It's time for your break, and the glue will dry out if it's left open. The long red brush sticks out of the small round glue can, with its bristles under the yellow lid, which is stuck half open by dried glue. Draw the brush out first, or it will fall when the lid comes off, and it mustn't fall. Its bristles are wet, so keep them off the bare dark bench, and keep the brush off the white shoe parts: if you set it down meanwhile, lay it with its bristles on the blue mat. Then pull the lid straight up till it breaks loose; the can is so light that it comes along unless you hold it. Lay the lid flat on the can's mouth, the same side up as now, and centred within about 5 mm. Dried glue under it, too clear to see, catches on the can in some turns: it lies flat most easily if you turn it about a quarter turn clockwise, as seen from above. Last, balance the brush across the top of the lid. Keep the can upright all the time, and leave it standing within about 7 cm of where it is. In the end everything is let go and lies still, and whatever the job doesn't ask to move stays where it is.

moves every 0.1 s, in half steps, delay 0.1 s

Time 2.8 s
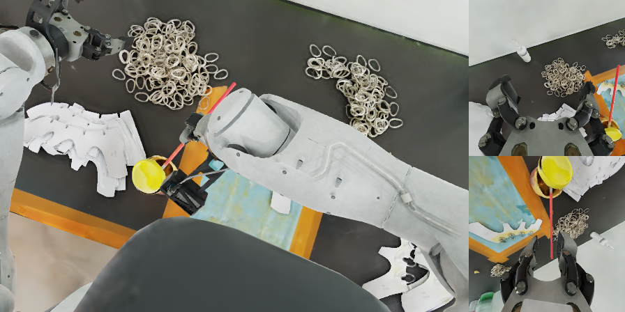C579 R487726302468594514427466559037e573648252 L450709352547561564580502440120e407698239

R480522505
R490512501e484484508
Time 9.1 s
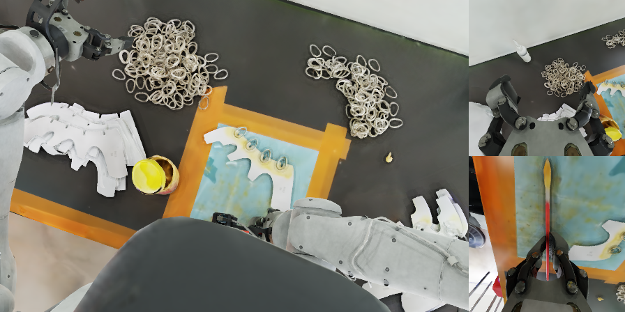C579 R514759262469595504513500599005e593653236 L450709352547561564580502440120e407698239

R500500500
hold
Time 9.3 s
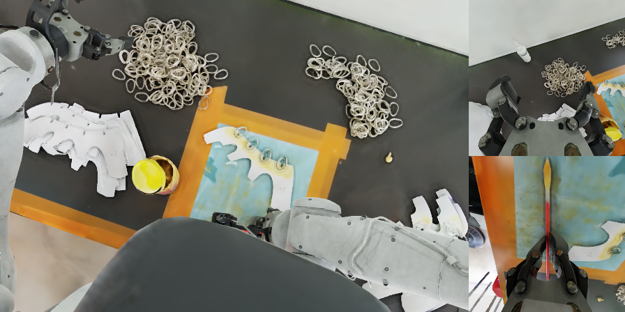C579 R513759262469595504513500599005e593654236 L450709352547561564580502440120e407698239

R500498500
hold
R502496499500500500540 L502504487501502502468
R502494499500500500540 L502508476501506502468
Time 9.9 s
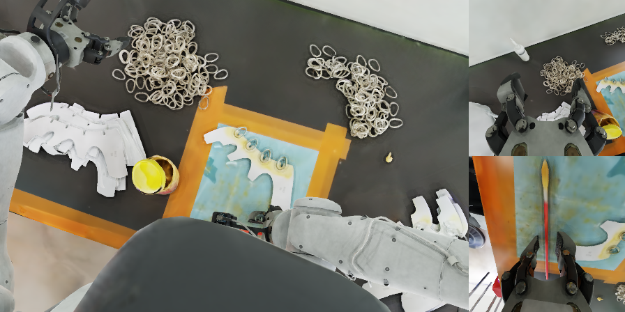C579 R513758262470595504514500599046e593653236 L450710347549560563577504437089e406698234

R479442524501496510540 L508538391505522509500
R466422537500494519540 L511540380505524509500
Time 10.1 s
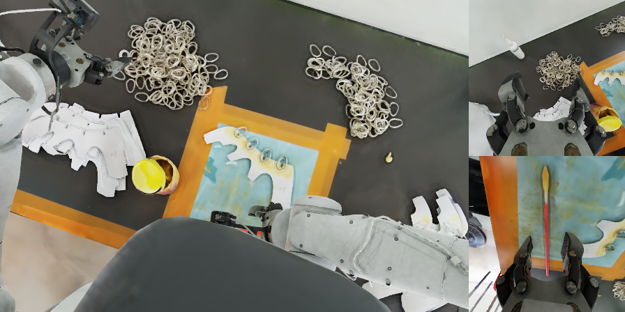C579 R512755263468595504513500599067e593651236 L451712340551560561573507432089e404697227

R451438560503490537524 L508546372504524511500
R442468569502486554510 L510544371504524511500
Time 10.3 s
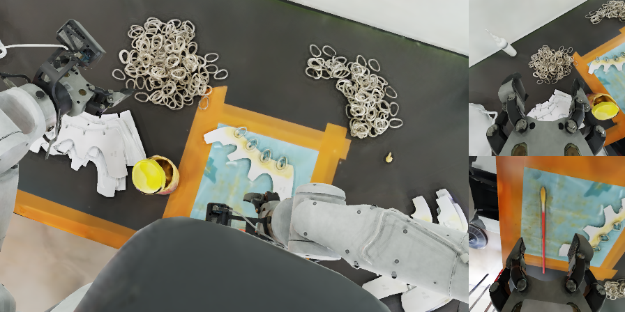C579 R505746268454589502507502600098e594650236 L453717325555561558565513425089e402692212

R449494573500488559500e490560489 L512544371503526509500e460424393
R450500569498488560500e471576497 L513544368505526509500e449408403
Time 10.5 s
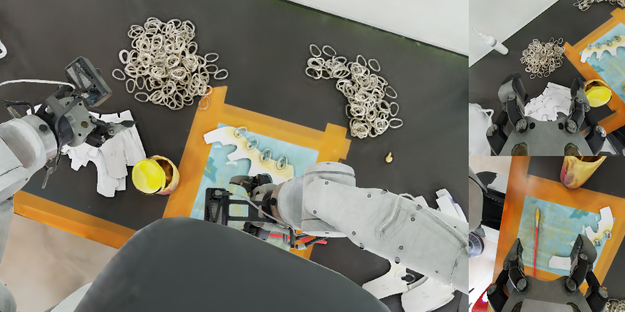C579 R501744274440580500502502600099e594652236 L454720316557561555560516421089e400688204

R447504565497488558500 L510546371504526511500
R448504563498488556500 L510542378501524508500
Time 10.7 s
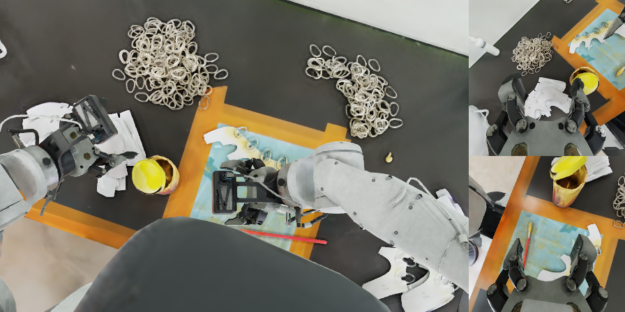C579 R494744282421561494494502600099e588661237 L455725300560562551549522416089e395677193

R457504553499490545500 L510532401500518506500e461420461
R467506544497494535500 L507528419500514506500e460430476
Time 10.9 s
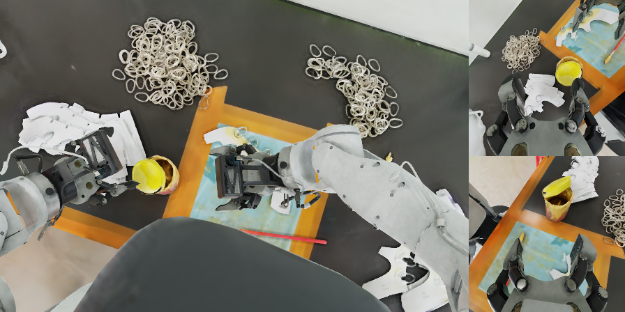C579 R489743287412546490489501599099e581668239 L456729290562562548543524413089e392669188

R477504531500496523500 L507518442499512504500
R486506520500498513500e450508522 L504512463499508503500
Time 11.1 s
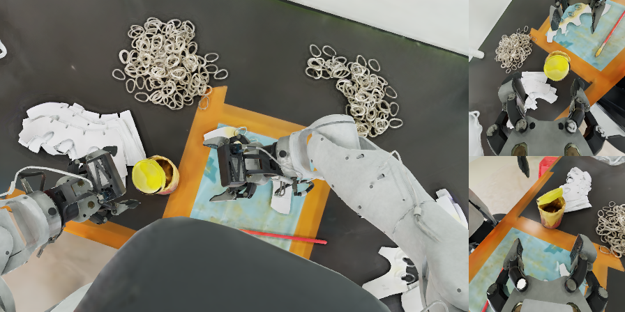C579 R486743291408537488487500599099e574671242 L456731284563564545539524411089e389664187

R494504508e474496516 L501504485
R501504502 L502500493
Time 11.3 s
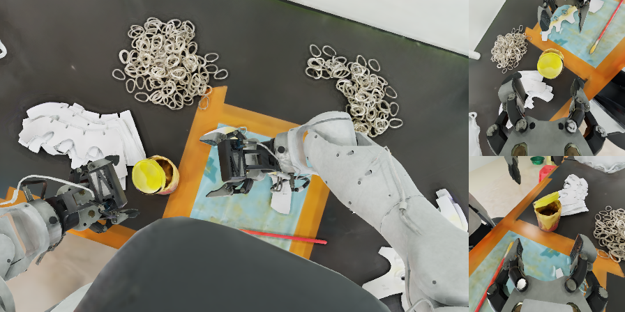C579 R485744291407534487487500599099e571672243 L456731282563564544537525411089e388663186

R503500503
hold
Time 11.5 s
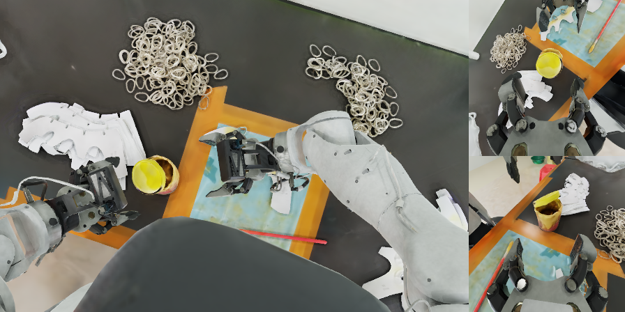C579 R485744291407535487487500599099e570671244 L457731282563564544537525410089e388662186

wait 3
R485506501 L505508502
R472512499 L512516504
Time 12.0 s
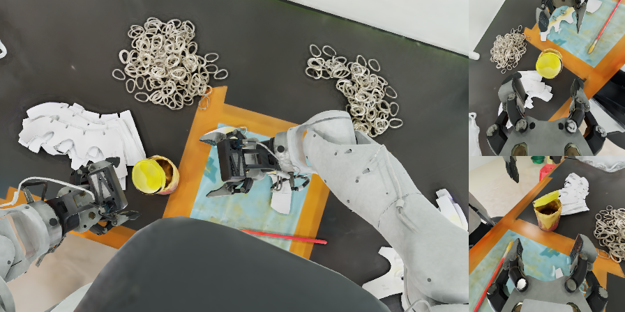C579 R485744292407535488487500599099e570672244 L457731282563564544537525410089e388663186

R447522493 L521530512
R432530492 L529538515
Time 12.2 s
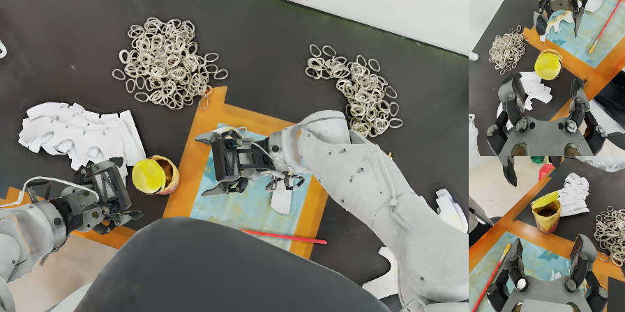C579 R482746292407535488487500599099e567673244 L458733283563564544537525410089e389664187

R426528488 L529536517
R430526489 L529530517
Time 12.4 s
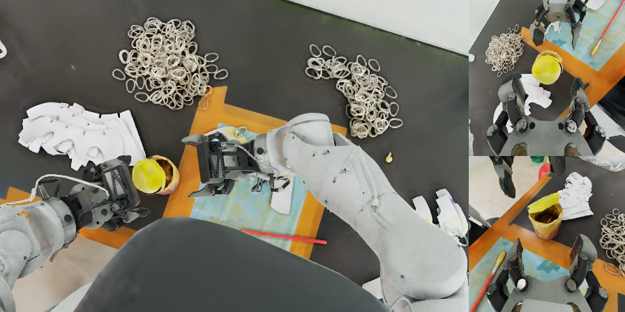C579 R473749291407535488487500599099e561676245 L462738284563564544537525410089e390669190

R451518492 L522520515
R466512493 L515514512
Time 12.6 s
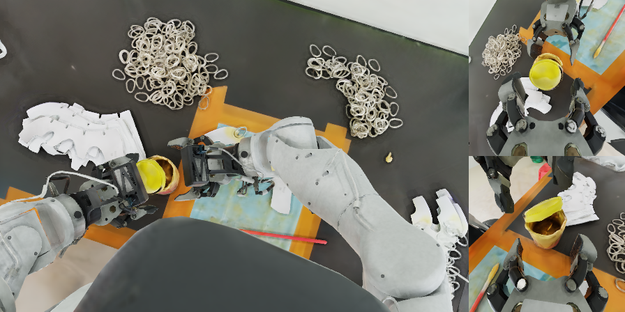C579 R469751290407535487486500599099e557677245 L464740285563564544536525410089e391672191

R485506499e480498505 L507508508
R493502498e489496506 L501504504
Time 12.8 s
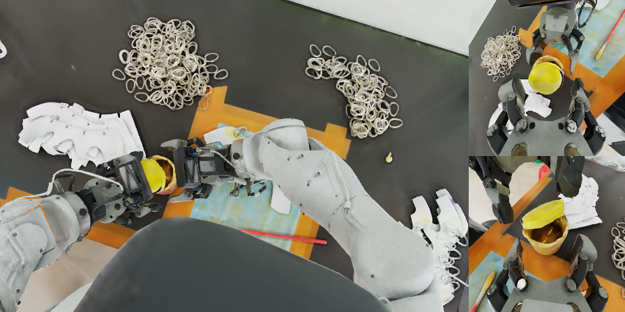C579 R466752290407534488487500599099e555678245 L465741287563564544537525410089e391673192

hold
hold
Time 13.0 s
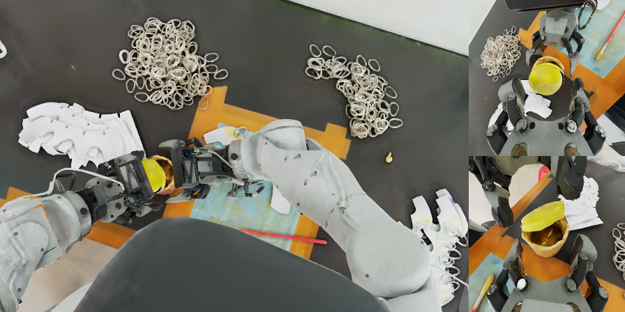C579 R466752290407535488487500599099e554677245 L465741287563564544537525410089e392674192

hold
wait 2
R500500500500500500460 L500500500502498499460
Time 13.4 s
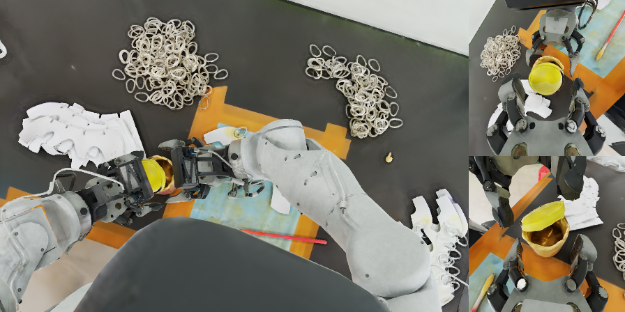C579 R466752289407535488487500599099e554677245 L465741287563564544537525410089e392674192

R500502500500500500460 L500500500502498499460
R500502500500500500463 L501502497499500498469
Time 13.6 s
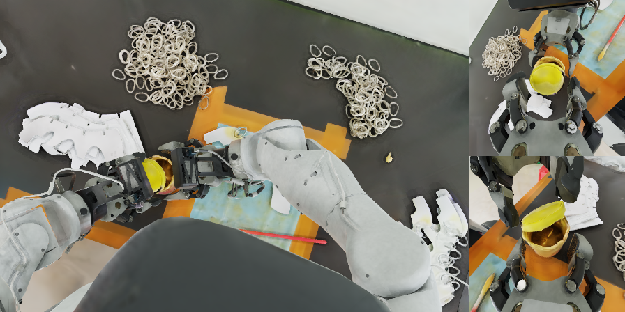C579 R466752289407535487487500599078e554677245 L465741287563563545538526411070e392674192

R501500502500500500482 L501502497498502501483
R501500502500500500483 L501502497498502501483
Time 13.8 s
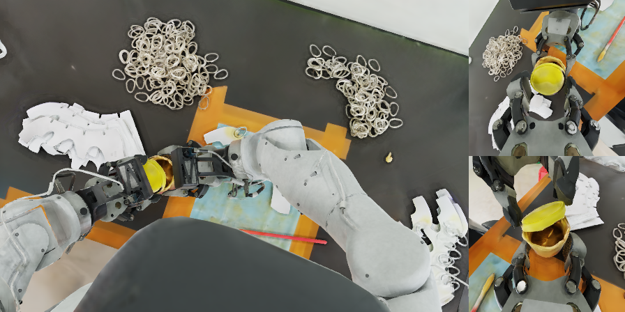C579 R466752289407535487487500599068e554677245 L465741287563563545538526411063e392674192

R501500502500500500483 L501502497500500500483
hold
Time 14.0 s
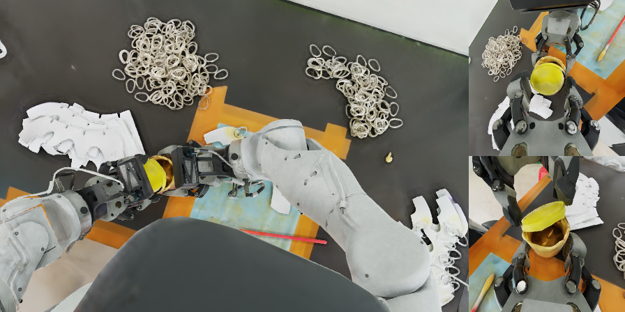C579 R466752289407534487487500599068e554677245 L465741287563563545538525411063e392674192

L501502496
hold
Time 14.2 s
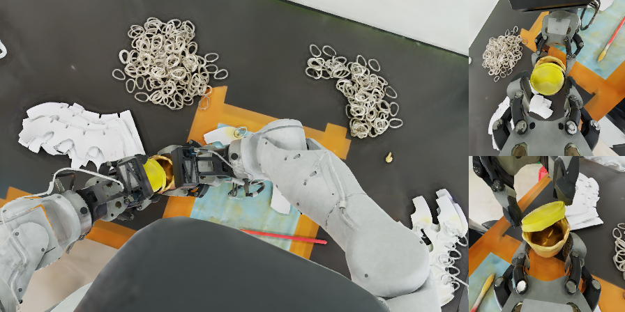C579 R466752289407535487487500599068e554677245 L465741287563563545538526411063e392674192

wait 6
L501498497
L501494497
L501486497
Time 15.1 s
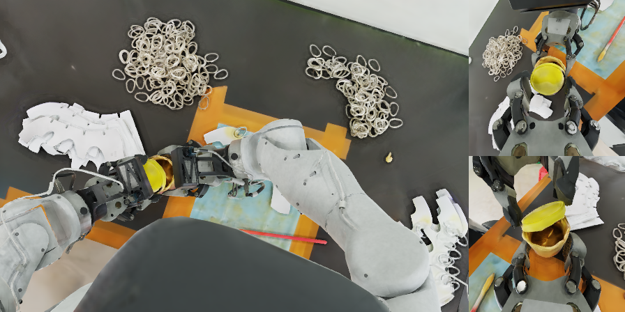C579 R466752289407534487486500599068e554677245 L465741287563563545538526411063e392674192

L501480497
L502470499
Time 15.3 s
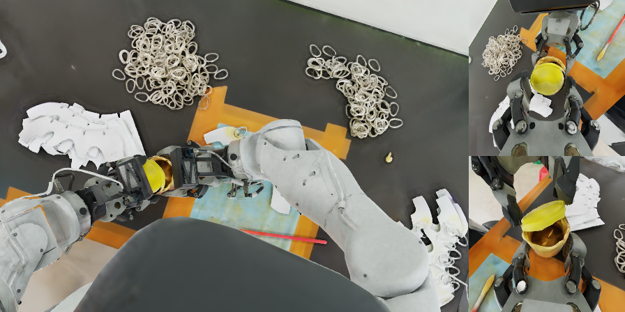C579 R465752289407534487486500599068e554677245 L465739287563564544537525411063e392673192

L501466502
L498474507
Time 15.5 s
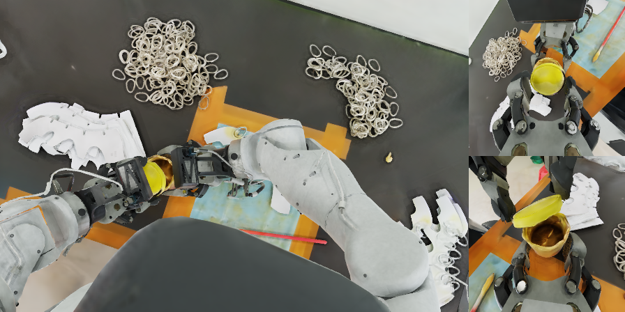C579 R466752289407534487487500599068e554677245 L465737286563564543537524410063e392672191

L498488507
L498496507
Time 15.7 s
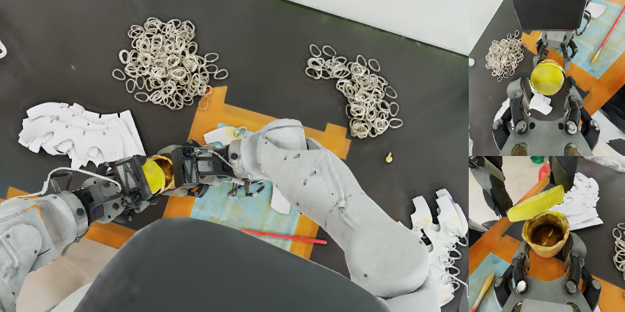C579 R466752290407534487487500599068e554677245 L465735286563564544537525410063e392672191

L500496506
L500494506
L500494506
L499496504
L499498504
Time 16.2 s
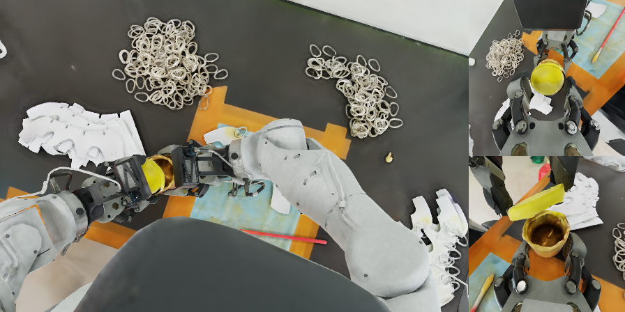C579 R466752290407534487487500599068e554677245 L465735286563564544537525410063e392672191

hold
hold
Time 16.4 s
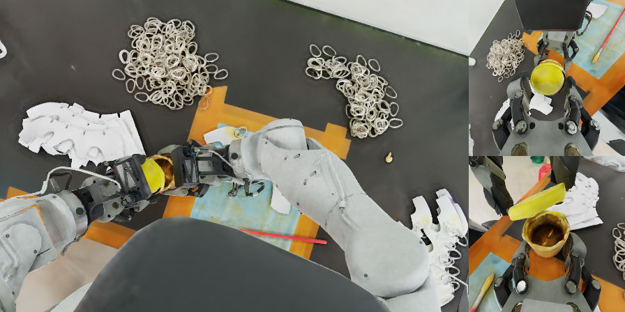C579 R466752290407534487487500599068e554677245 L465735287563564544537525411063e392672191

hold
hold
R499500498500500500525 L500500500499506503490
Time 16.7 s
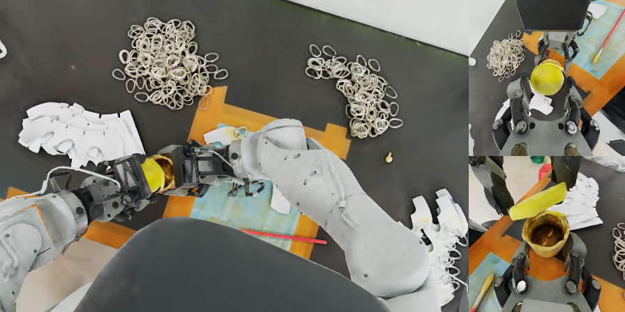C579 R466752290407535487487500599068e554677245 L465735287563564544537525411063e392672191

R499500498500500500525 L502500499499512504490
R499500498501500502520 L503500501500526511490
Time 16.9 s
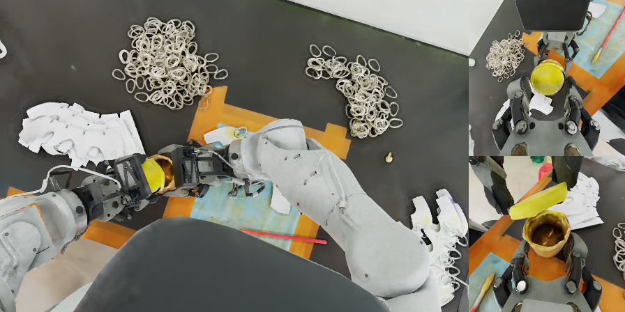C579 R466752289407535487487500599080e554677245 L465735287564564543535525410063e391673192

L503502501499538515490
R511496502 L503500508500546519490e429508610
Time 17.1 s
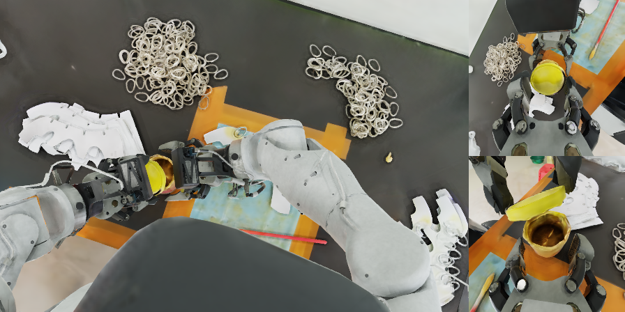C579 R466752290407534488487500599091e554677245 L466735286566568532520526405063e386674199

R522492503 L503502508500552523490e422498634
R551482507 L504504505500556525490
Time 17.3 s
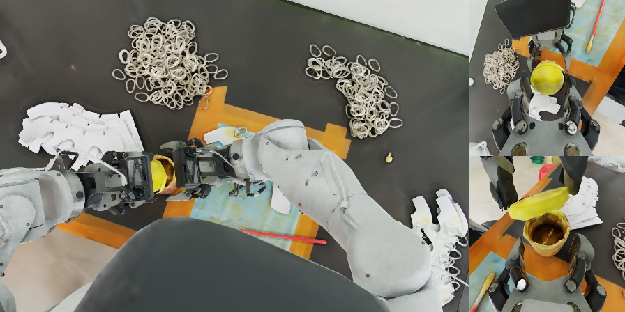C579 R467751290407534488487500599092e555677245 L466735286565572524507526404063e381675208

R574472510 L505502507502556523490
R579472513e556462508 L505502507501554521490e462476649
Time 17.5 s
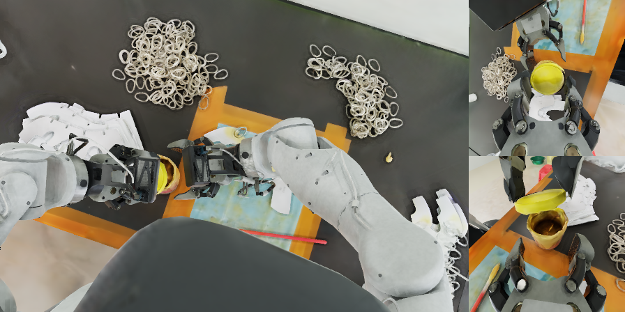C579 R473749290407534488487500599092e559675245 L466736286562577510485525404063e376675221

R569474510e545462507 L503502509499554522490e458442676
R547482502 L496508508500556525490
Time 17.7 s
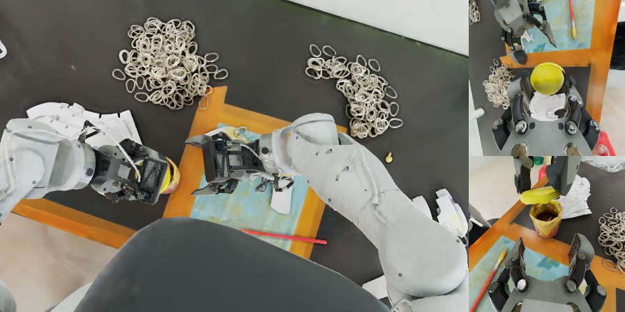C579 R480747292407534488487500599092e565672246 L468735286558581498465523409063e373672236

R531490504 L497508510502554525490
R511494500 L498506507500554523490e525410667
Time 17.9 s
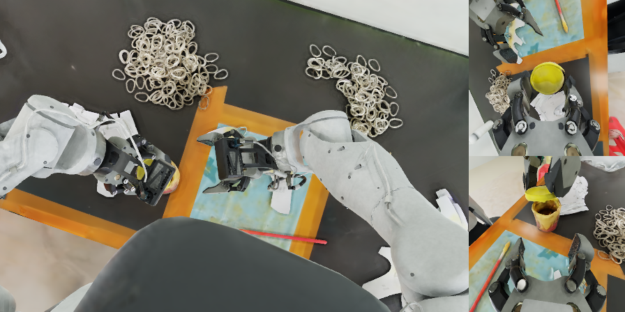C579 R485745292407534488487500599092e567670246 L468736286550586487446519418063e371665254

L496506512500554525490e549400663
L492506513501558527490e572392657
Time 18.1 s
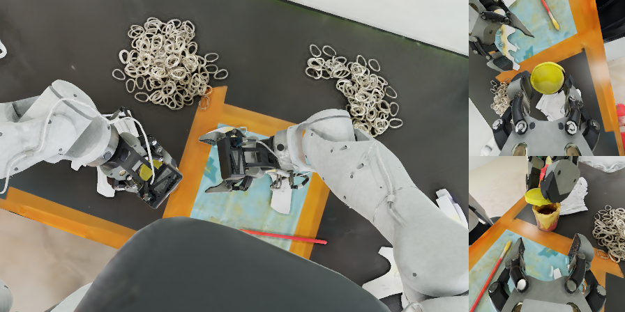C579 R485745292407534488487500599092e568669246 L469737286543588479433515427063e374659267

L487508517502564531490e597376661
Re495486510 L477508525503562533490e607372647
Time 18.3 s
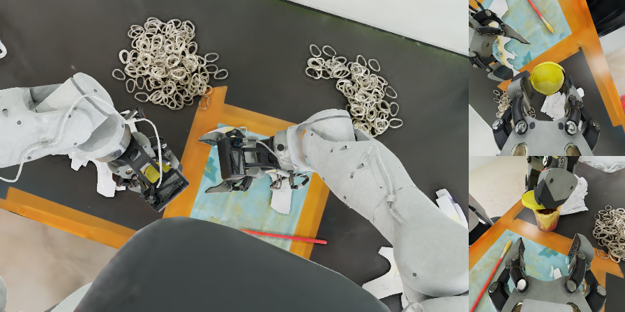C579 R485745292407534488487500599092e568669246 L472737284535589472422511439062e380653279

Re495484510 L469508532506558534490e614372631
L461506539507546532490e597386600
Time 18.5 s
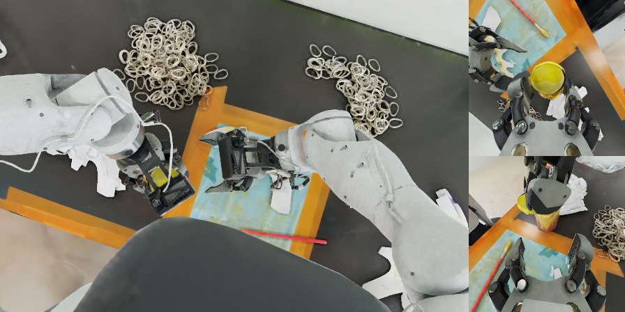C579 R486745292407534488487500599092e567668247 L473737283529590467415508448062e385648287

L460504542509532525490e574410565
L471502533507514514490e535450528
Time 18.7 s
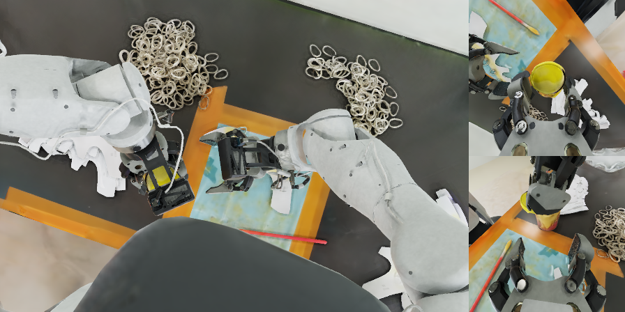C579 R486744292407534487486499599092e567668247 L469738287514593466407500463062e394639295

L490500514504504505490
L496502501
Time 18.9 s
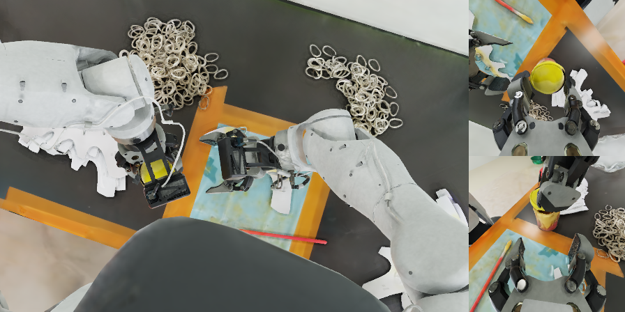C579 R486745292407534488487500599092e567668247 L468738288512594467407499464062e396635297

hold
L496502499
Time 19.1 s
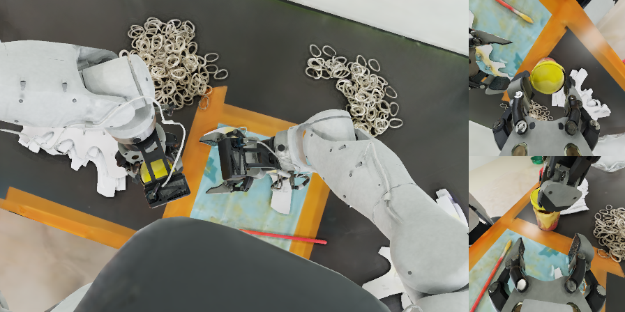C579 R486745292407534488487500599092e567668247 L468738288512594467407499464062e396635297

hold
hold
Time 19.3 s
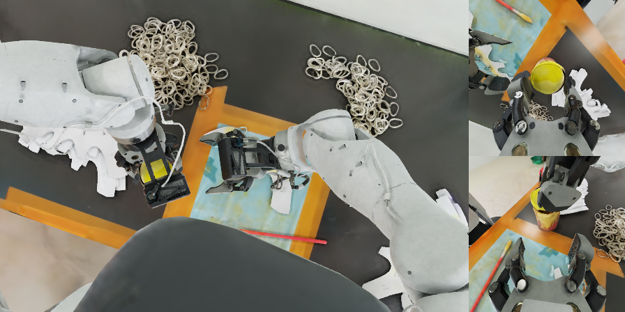C579 R486745292407534488487500599092e567667247 L468738288512594467407499464062e396635297

hold
L501504504
L502506506501500497490
L501510504
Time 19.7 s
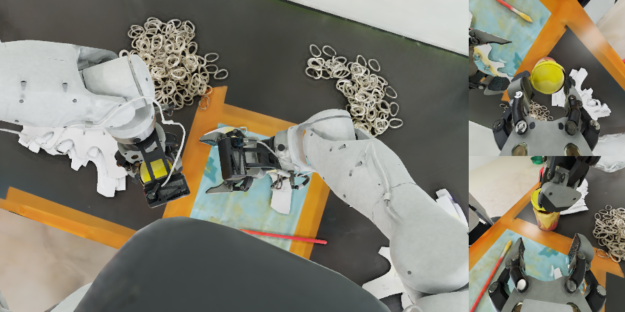C579 R486745292407534488487500599092e567667247 L468739289512594468406500465062e396636297

L500514500e519480510
L500512500e524472515
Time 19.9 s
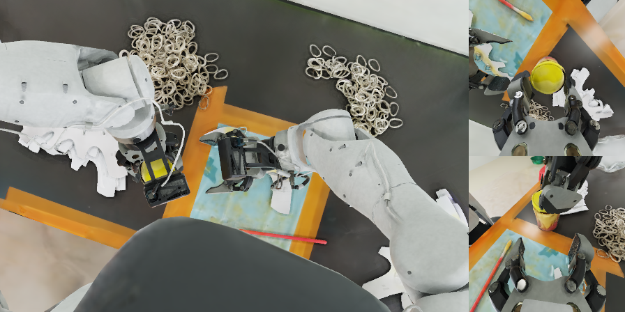C579 R486745292407534488487500599092e567667247 L468740288513593467407500464062e398634298

L498506505
L499504504
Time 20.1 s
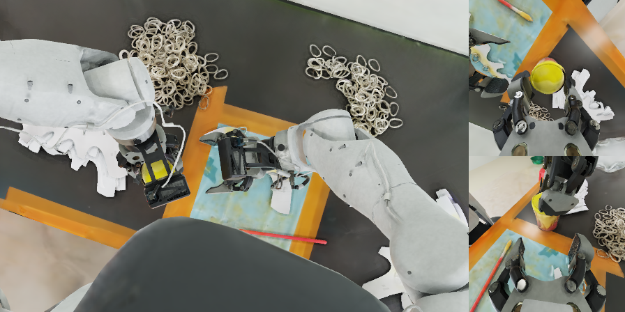C579 R486745292407534488487500599092e567667247 L468741289512594467407500464062e399633299

hold
hold
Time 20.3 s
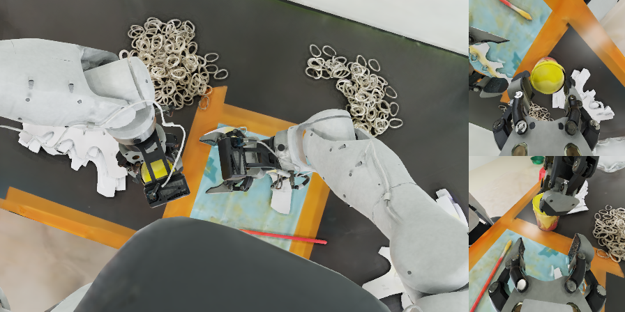C579 R486745292407534488487500599092e567667247 L468741289512594467407500464062e399632299

hold
R506500492500502494460 L500500500500500500529
R512500485500504487460 L500500500500500500529
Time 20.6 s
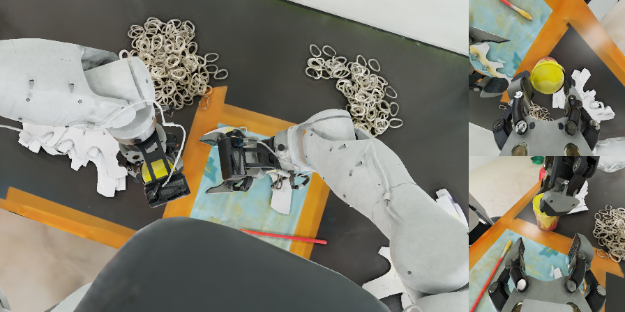C579 R486745292407536488487500599080e569666247 L468741289512594467407500464068e400632299

R528496471500506477460 L500500500500500500522
R537492460501510466466 L500500500500500500505e520472510
